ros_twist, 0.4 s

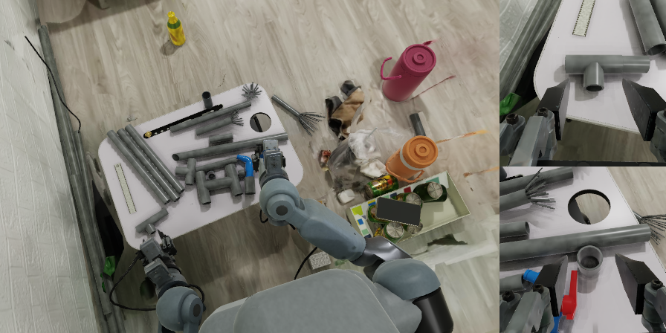R 465 -118 330, 66 -14 -74, -20 -98 0, 44. L 319 276 309, 71 22 -66, 30 -95 0, 47. Camera 125 40 1393, 27 -9 -96, -31 -95 0

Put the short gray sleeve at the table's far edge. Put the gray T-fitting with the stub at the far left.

right_twist: {linear: {x: 0.012, y: 0.001, z: -0.027}, angular: {x: 0.00, y: 0.00, z: 0.00}}
right_gripper: {position: 0.044}
left_twist: {linear: {x: 0.012, y: 0.003, z: -0.024}, angular: {x: 0.01, y: 0.00, z: -0.01}}
left_gripper: {position: 0.046}
